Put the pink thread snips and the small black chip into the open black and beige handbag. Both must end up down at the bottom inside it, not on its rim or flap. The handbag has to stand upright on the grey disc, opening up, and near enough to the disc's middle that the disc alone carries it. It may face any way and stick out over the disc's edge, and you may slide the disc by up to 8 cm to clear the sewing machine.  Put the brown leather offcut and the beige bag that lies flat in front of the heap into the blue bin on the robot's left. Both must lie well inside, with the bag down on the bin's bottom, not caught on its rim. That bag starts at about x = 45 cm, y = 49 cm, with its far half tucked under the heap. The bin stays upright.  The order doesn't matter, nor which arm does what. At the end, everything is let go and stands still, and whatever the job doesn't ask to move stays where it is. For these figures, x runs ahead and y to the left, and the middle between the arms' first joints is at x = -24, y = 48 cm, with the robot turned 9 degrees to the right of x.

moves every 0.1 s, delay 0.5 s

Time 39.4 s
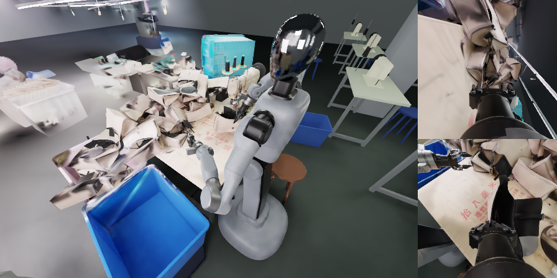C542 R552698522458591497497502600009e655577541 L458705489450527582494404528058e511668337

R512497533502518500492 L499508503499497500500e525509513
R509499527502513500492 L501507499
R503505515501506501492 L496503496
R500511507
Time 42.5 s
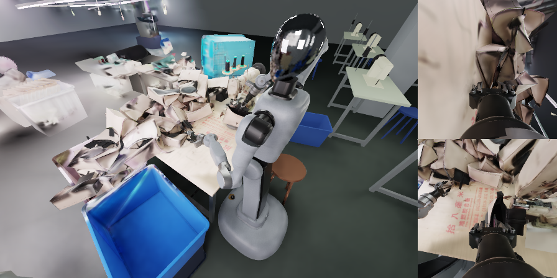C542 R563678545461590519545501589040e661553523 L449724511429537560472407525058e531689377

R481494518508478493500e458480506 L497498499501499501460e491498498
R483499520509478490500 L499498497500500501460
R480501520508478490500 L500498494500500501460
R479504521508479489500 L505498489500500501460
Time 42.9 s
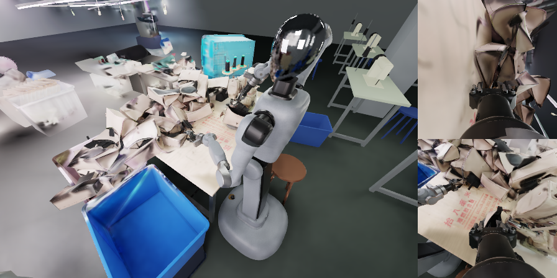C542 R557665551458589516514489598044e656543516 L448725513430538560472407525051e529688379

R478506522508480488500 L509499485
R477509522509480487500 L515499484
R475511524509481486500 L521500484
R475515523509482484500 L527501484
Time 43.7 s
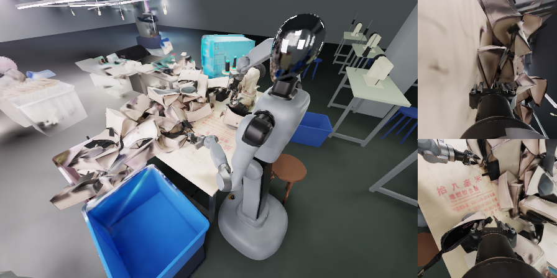C542 R541666566477596515447475581044e620536523 L451724506428537559473407525045e531688372

R478539521513488481500e442542508 L538499482500510500490
R484549514512490482500 L539500479501512499490e512487459
R490555512514492482500 L539499479501514499490e511484458
R500558511512494484500e453560503 L535498474501513499490
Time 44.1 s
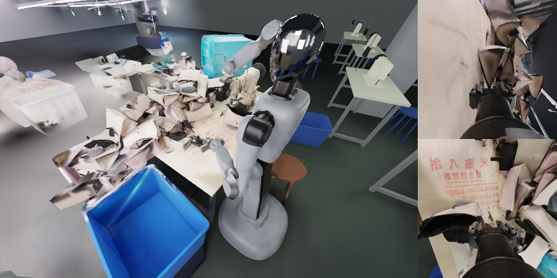C542 R532674576496597526424480562044e592540524 L463724499430537561473407525045e539688363

R506558511510496487500e468563509 L532497473501512499490
R508551513505499494500 L531492473500510500490
R507544514 L529487473500508500490
R506529516e505530516 L527479475501507499490
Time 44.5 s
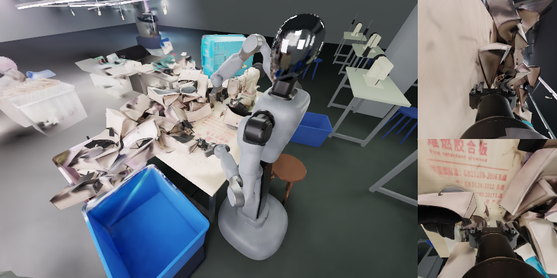C542 R525690585516588545412492547044e568556524 L477725490440537570477407529044e543683348

R506521512e508523516 L523473476501505499490
R501512503 L517464479502503500490e505473471
R499505500 L515458481502502500490e505472473
R499502499 L510453485
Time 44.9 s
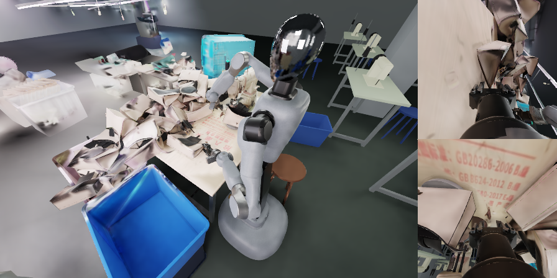C542 R528711590527578556409501542044e554577526 L489724478451538579482407533043e543674331

R500502499 L506450488502502500490
R500502499 L502448493
R499502499e506504507 L500448495e497482487
Re507504507 L500457499e501488492
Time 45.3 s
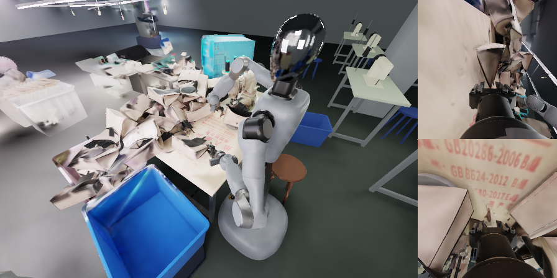C542 R530718594527578556409501542044e556585530 L497714468456539581483408535040e543662318

R501502498 L501468500
L501483501
L501491502
L501496502
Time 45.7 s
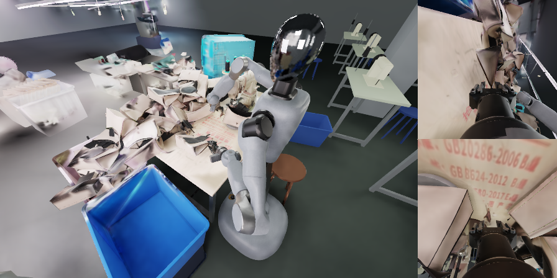C542 R529718594527578557409501542044e556585531 L498697462458539582484408536037e541652310

L501495502
L501495502
L501495502
L501496502
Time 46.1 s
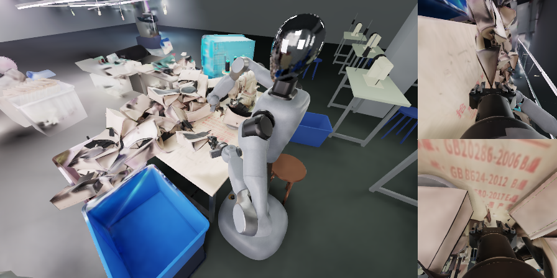C542 R530718594527578556409500542044e558586532 L498688461458538582484408535036e541649307

L501498502
hold
hold
hold
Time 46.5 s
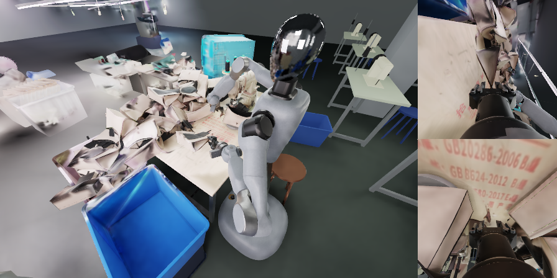C542 R529718594526578556409500542044e558586532 L498688461458538582484408535036e541649307

hold
R501504502498502501500 L499501492501500501490
R502507504496504502500 L498502484502500502490
R504513509494508503500 L495507466503499505490
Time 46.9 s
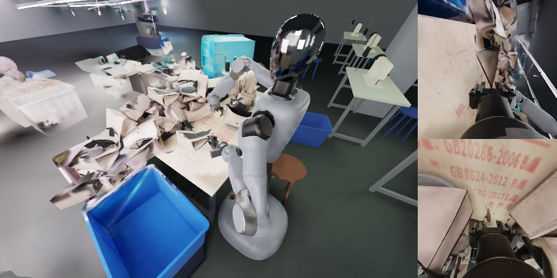C542 R529718594526578556409500542044e558586533 L499687462458538583484407534036e541648307

R505517512492509504500 L492508454504499507490
R505516513495506504500 L488512443501497506490
R504513511498503502500e509516509 L483510439499496507490e523447484
R502513506 L477507439497493507490e530455490
R502514505 L470506439495490506490
R502510505 L464505443493488504490
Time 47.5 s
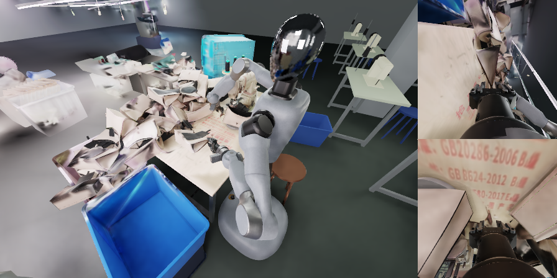C542 R531722595528583548412501548044e560589535 L497686453456529585489404527036e543637302

R501507504 L460505446493486503490
R499503503501500501460 L456507451493484501490e532497504
R499501502501500500460 L453511453493483500490e530507505
R499500500500500500468 L450512457494482498490
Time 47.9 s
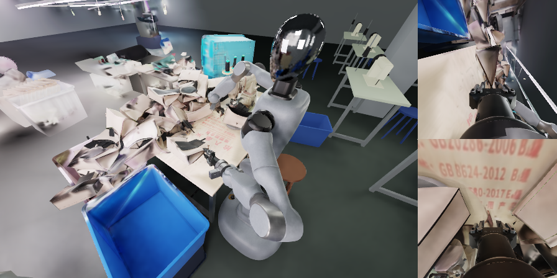C542 R533728599528585544415501552044e563595538 L490688429447525581497404527035e551617295

R499500500500500500479 L449514460494482496490
R499500500500500500479 L448516463496483494490
R499500500500500500479 L447518465497484493490e493531505
L446521468497486492490e485533505
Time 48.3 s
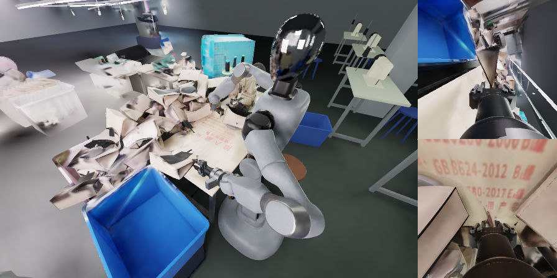C542 R533730600528585544415501552027e563597539 L473690408431530565492407535035e561611295

L445523469498486491490
L445527471498489489490
L446529473498491487490
L446531473496494486490
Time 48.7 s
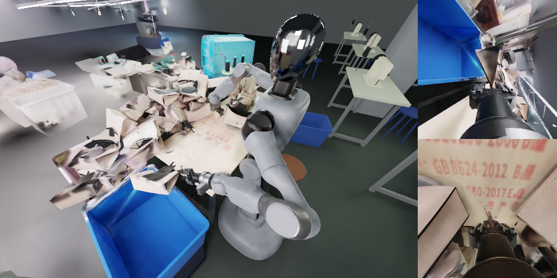C542 R533730600528585544415501552022e563597539 L453697392420541544475411537035e562619297

L446532473496497485490
Re504501503 L445532472495501483490e447511512
Re504501503 L445531470495504481490e444510517
L448527471497506483490
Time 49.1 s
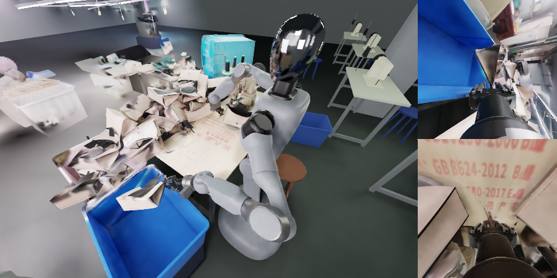C542 R533730600528585544415501552022e563597539 L432708381422555529454418532035e550630299

L451524471498508486490
L468533475499504491490e469518522
L482541479499500496490e493539522
L499540491500499497490
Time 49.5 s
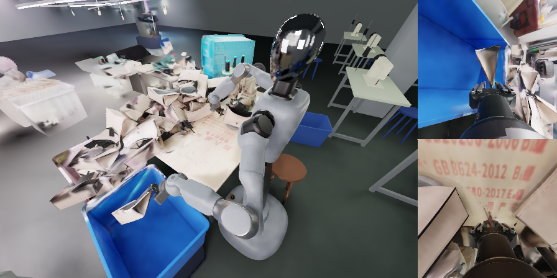C542 R533730600528585545415501552022e563598539 L412722374439574526435433537035e529635303

L500527493
L497509497e504516508
L500504498e505512505
L499500498
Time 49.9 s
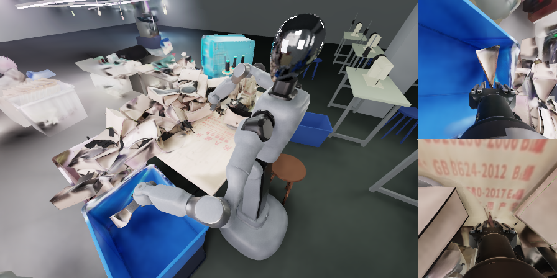C542 R533730600528585544415501552022e564598539 L396732368454583531430444545035e510637310

L498498497
L499499497
L499499497
L500500498
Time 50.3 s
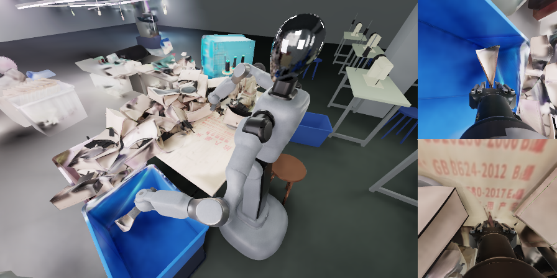C542 R533730600528585544415501552022e564598539 L396742366455584530429446545035e510646315

hold
hold
hold
L500502499
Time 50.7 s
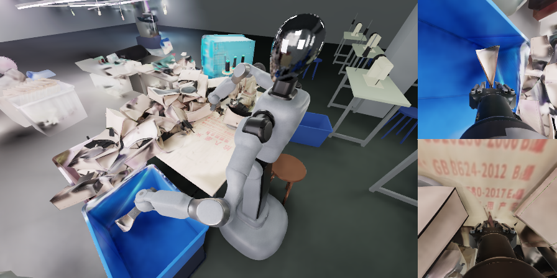C542 R533730600528585544415501552022e564598539 L396742366455584530429446544035e511647315

L500503499
L500505500
L500506502e506515508
L501507502e507517509
L500506502
L498505501
L499505502
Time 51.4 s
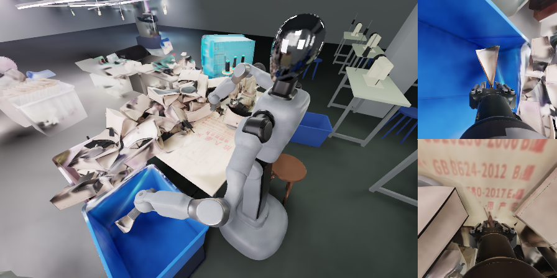C542 R533730600528585544415501552022e564598539 L396742365455584530428446544035e511647316

L501507502
L501508501
L500507502e502508506
L501507502e502508506
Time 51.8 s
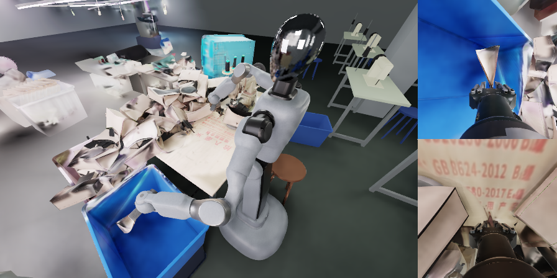C542 R533730600528585544415501552022e564598539 L396745365455584530428446544035e512651318

L500506502
L499506501
L500507502
L501508502
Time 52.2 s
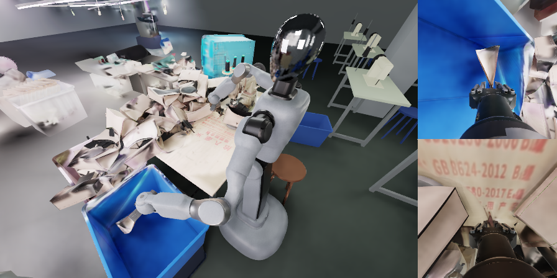C542 R533730600528585544415501552022e564598539 L396747365455584530428446544035e512653319

L501507502
L500506502
L501507502
L500500500
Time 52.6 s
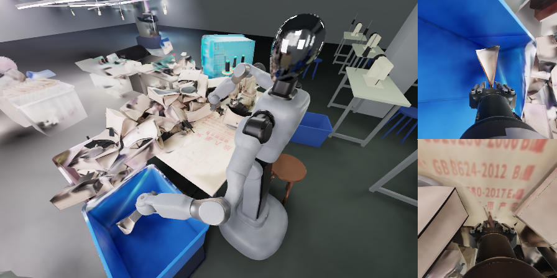C542 R533730600528585544415501552022e564598539 L396750365455584530428446544035e512655320

L500500500
hold
hold
hold
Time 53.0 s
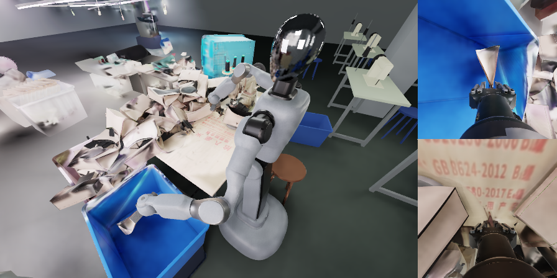C542 R533730600528585544415501552022e564598539 L396752366455584530429446544035e512655321

hold
R498493498 L502506510497499501490
R497487496 L503511519494497502490
R493473493 L512521514495499500537
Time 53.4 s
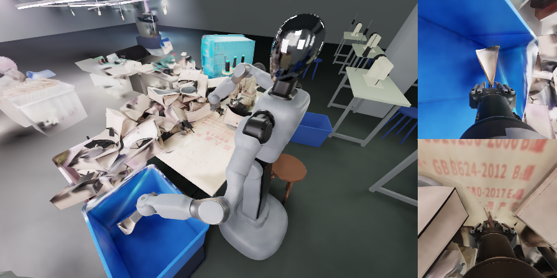C542 R533730600528585544415501552022e564597539 L395751366455584530428446544035e512656322

R492463489 L520528502497501498537
R482455483499497501490 L525532492497501497531
R475452477497494502490 L527531493497502498512
R465455466495487503490e509460493 L525531494497502498520
R462458458493483503490e511463494 L525532495498502498518
R464471445490479502490 L523532495498501498512
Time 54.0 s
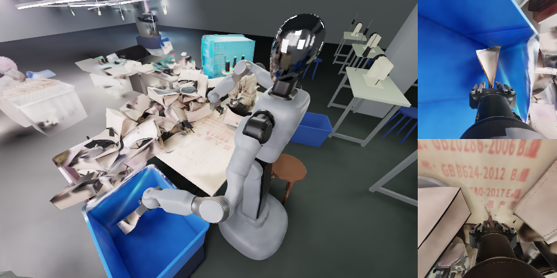C542 R532723598529585544415501553022e564592539 L397756371453585525429447546049e513659324

R465478441491476502490 L523533494497501497500
R469487435491475502490 L521534496498502498500e508513510
R471492432491474501490e509490501 L518533497498502498500e507514512
R475497431491473501490e509498505 L516534496498500498510
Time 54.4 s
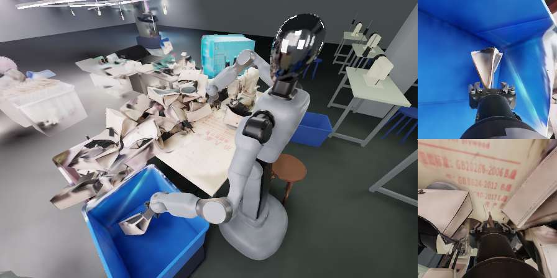C542 R522705587521588543409502541022e567576536 L407768369456587522429451550081e517661324

R476502428490474503490 L513533496499501499510
R480504429491474503490 L514535497499501498507
R481503430492474504490 L515536495498501498500
R482503428492474505490e501508505 L516528495
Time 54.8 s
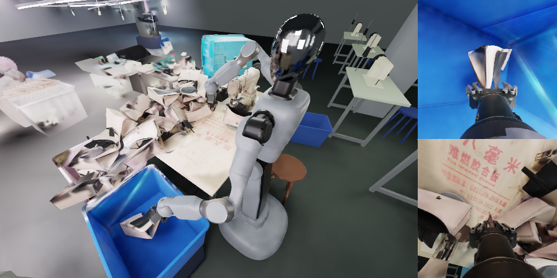C542 R508697563505593536400503508022e569566533 L415781367459589520429455554089e519665327

R484504427492474505490e501513508 L519521493499500499500
R487506425491476507490 L521512493
R489506426491476508490 L522506493
R492505426491476508490 L518484496
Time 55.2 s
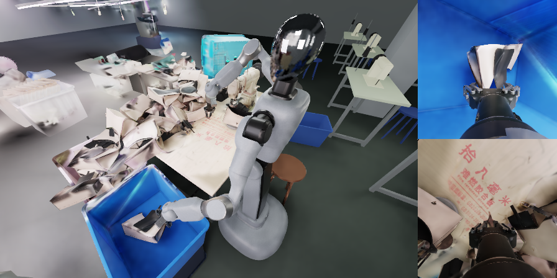C542 R499698535490597523405497470022e571565534 L420795366460590519429457556099e520669332

R492504426491478509490e495522507 L512465499
R494503425490479510490e496528510 L507451502e523481470
R496502423489480511490 L508448506501502501500e525481472
R497501426490481512490 L512443509503504504460
